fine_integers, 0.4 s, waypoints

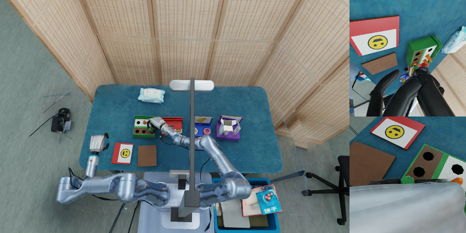R 427 217 91, -38 66 -65, 87 49 0, 20, tips -6 99 111, -24 115 139, -25 80 84, -39 82 69, -57 80 62. L 310 458 170, 40 -58 -71, 90 10 42, 28, tips 26 93 114, 56 116 140, 46 80 85, 53 84 62, 67 80 48. Camera -134 30 1366, 47 1 -88, 3 -100 0
42703,21660,9148,-11787,-20205,-5402,1971,-635,9883,11059,-2436,11460,13888,-2461,8021,8354,-3927,8220,6931,-5668,7977,6160,30966,45801,17045,17114,16318,-1610,2776,2630,9329,11434,5583,11565,13958,4616,7980,8459,5317,8436,6207,6678,8025,4824

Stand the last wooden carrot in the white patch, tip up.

42921,21228,16340,-11802,-20147,-5558,701,-647,9869,11093,-2437,11467,13893,-2461,8021,8354,-3924,8222,6925,-5667,7977,6159,32116,38359,17557,15223,14915,-4866,3325,2605,9351,11387,5574,11495,13932,4616,7980,8459,5317,8436,6207,6677,8026,4823
